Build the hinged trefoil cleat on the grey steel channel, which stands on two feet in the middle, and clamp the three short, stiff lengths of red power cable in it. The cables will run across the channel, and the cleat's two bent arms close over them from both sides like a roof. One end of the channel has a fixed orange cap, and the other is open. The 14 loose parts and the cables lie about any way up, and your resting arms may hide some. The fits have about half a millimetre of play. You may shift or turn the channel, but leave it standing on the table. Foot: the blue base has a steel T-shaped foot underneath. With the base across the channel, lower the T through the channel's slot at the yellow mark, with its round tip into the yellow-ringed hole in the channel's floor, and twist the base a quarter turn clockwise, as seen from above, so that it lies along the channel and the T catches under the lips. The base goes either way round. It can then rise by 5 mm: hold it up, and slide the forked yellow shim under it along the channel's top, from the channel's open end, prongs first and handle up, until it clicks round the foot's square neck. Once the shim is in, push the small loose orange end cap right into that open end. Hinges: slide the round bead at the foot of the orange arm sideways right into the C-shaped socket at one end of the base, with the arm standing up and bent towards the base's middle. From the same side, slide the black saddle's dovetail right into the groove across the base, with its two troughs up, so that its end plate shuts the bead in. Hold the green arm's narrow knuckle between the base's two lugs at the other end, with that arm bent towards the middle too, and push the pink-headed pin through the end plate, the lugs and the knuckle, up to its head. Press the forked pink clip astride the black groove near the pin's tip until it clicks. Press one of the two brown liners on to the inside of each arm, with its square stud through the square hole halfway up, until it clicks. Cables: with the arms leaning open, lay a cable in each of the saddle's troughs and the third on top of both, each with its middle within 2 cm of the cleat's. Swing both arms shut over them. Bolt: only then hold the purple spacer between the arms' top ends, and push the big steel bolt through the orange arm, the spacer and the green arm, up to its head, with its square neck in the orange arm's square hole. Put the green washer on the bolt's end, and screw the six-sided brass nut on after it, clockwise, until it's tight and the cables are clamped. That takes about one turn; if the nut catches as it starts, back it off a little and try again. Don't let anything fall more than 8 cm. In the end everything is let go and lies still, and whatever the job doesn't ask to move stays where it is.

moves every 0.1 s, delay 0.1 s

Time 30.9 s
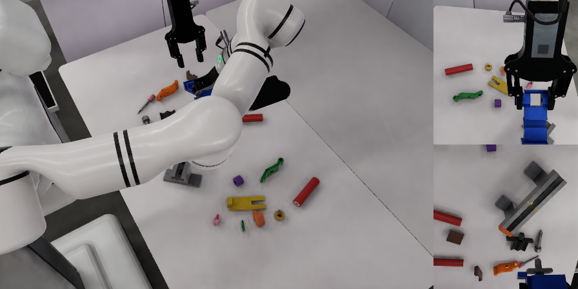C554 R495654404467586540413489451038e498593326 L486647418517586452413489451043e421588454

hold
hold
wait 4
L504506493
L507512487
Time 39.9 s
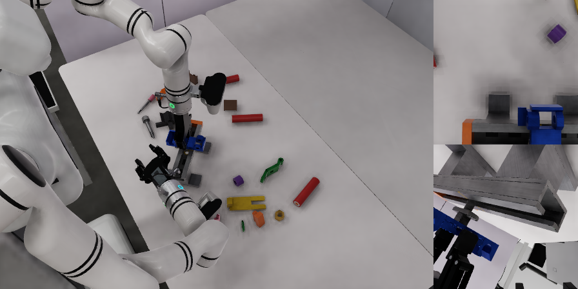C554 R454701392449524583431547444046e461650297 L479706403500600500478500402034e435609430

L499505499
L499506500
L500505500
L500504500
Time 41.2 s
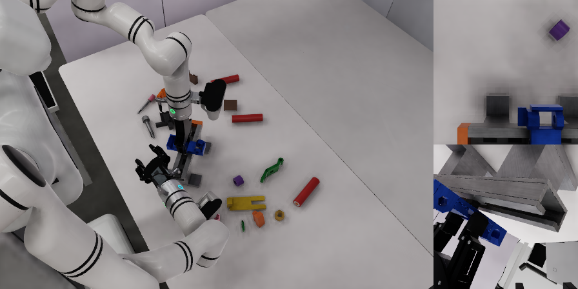C554 R454701392449524583431547444046e461650297 L479711403500600500477500403034e435611429

L500503501500512500490
L500501501500515500490
L500500501500518500490
L501500501500518500490
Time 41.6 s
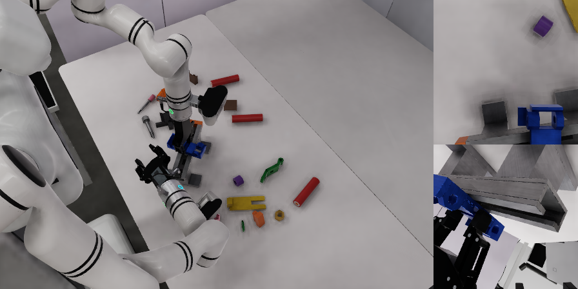C554 R454701392449524583431547444046e461650297 L479711403500600500458500409034e435612429

L501499501500518500490
L501499501500518500490
L501499501500519500490
L501499501500519500490
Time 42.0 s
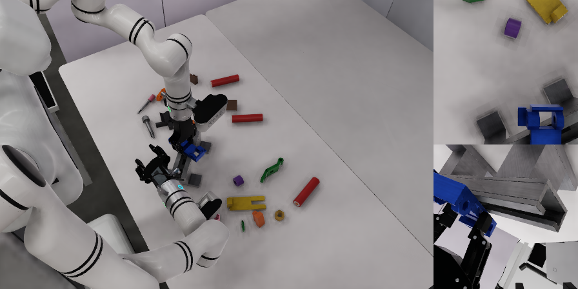C554 R454701392449524583431547444046e461650297 L479711404500600500434500425034e435612428

L501499501500518500490
L501499501500518500490
L501499501500518500490
L501499500500518500490
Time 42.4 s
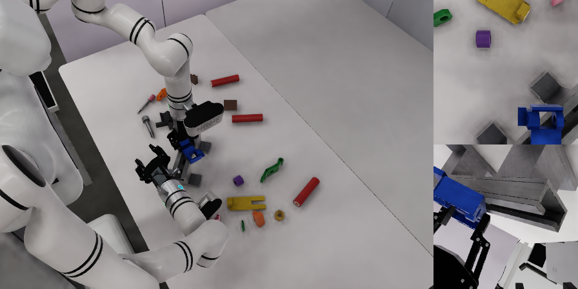C554 R454701392449524583431547444046e461650297 L479711404500600500415500448034e435611428

L501499500500518500490
L501500501500518500490
L501500501500518500490
L501500500500519500490
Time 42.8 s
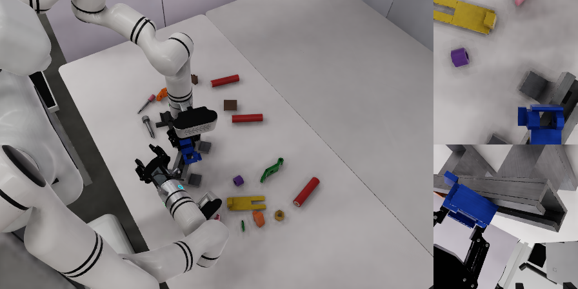C554 R454701392449524583431547444046e461650297 L479711404500600500403499477034e435611428

L501499500500519500490
L501499500500518500490
L501499500500518500490
L501500500500518500490
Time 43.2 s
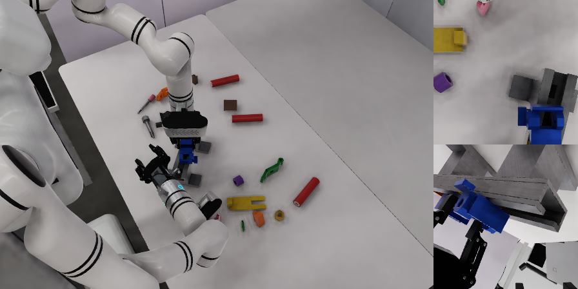C554 R454701392449524583431547444046e461650297 L479711404499600499400499506034e435611427

L501500500500519500490
L501499500500510500490
hold
hold
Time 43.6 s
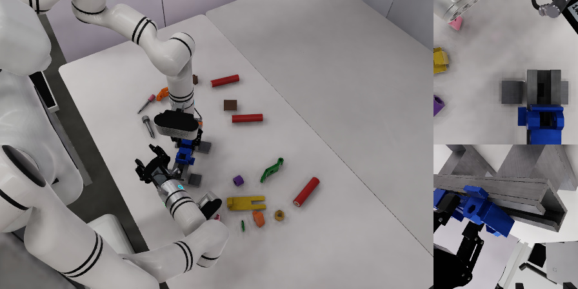C554 R454701392449524583431547444046e461650297 L480711404499600499403499522034e436611427

hold
R506501497498502500500
R512502494495504501500
R522506488490506502481
R527508484487508502481
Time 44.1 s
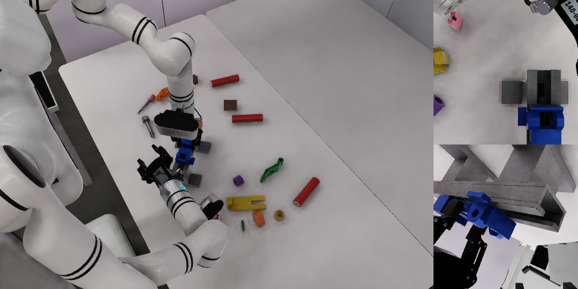C554 R457701391452527583428542444043e461650294 L480711404499600499403499522034e436611427

R532508481486509501488
R533509480485510502500
R523506486491507501500
R522506486491507500500
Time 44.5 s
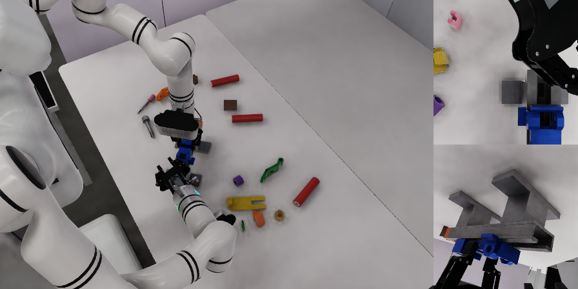C554 R468703385460541582420528447028e463647287 L480711404499600500403499522034e436611427

R529507483487510502500
R524505486492507500500
R523506486492507500500
R529507483488511502500
